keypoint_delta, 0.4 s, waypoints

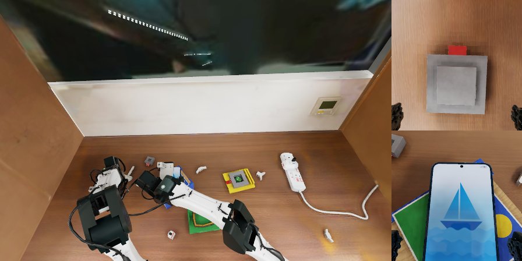R -141 757 414, -2 73 68, 100 -1 3, 87. L -395 829 374, -35 94 3, 7 0 100, 87. Camera 882, -2 72 69, 100 3 0

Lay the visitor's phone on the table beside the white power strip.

R501498506499494507508495502 L500500500500500504500500496
